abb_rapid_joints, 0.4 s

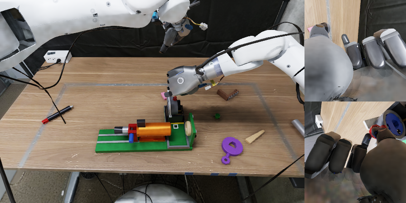R joints -12 -48 -42 -99 -101 65 -24, 543 -64 156, 60 11 -79, 4 -99 -10, 6, tips -50 -157 223, -49 -169 221, -27 -140 130, -8 -146 121, 9 -152 116. L joints -32 21 89 -92 42 10 -58, 640 -20 298, 27 59 -76, 90 -44 -2, 32, tips -61 151 218, -61 192 218, -28 152 127, -8 158 118, 9 162 111. Camera 64 4 642, 67 3 -74, 2 -100 -2
T_ROB_R: MoveAbsJ [-12.1,-48.5,-42.3,-98.9,-100.6,65.0,-23.9], vmax, fine, tool0;
T_ROB_R: g_MoveTo 6.4;
T_ROB_R: Set_thumb [-50.3,-156.6,223.1];
T_ROB_R: Set_index [-49.4,-169.0,221.2];
T_ROB_R: Set_middle [-27.4,-139.9,130.5];
T_ROB_R: Set_ring [-7.8,-146.3,121.5];
T_ROB_R: Set_little [8.7,-151.8,116.1];
T_ROB_L: MoveAbsJ [-32.2,20.6,89.1,-91.9,42.2,9.6,-58.3], vmax, fine, tool0;
T_ROB_L: g_MoveTo 32.2;
T_ROB_L: Set_thumb [-60.5,150.5,218.3];
T_ROB_L: Set_index [-60.7,192.5,218.3];
T_ROB_L: Set_middle [-27.8,151.9,126.8];
T_ROB_L: Set_ring [-8.5,157.5,117.9];
T_ROB_L: Set_little [9.2,162.2,111.3];

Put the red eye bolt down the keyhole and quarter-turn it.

T_ROB_R: MoveAbsJ [-11.8,-51.6,-46.0,-101.2,-108.7,60.0,-32.3], vmax, fine, tool0;
T_ROB_R: g_MoveTo 1.4;
T_ROB_L: g_MoveTo 33.9;
T_ROB_L: Set_thumb [-60.5,150.7,218.3];
T_ROB_L: Set_index [-60.4,191.8,218.2];
T_ROB_L: Set_middle [-27.9,151.9,126.7];
T_ROB_L: Set_ring [-8.5,157.6,117.8];
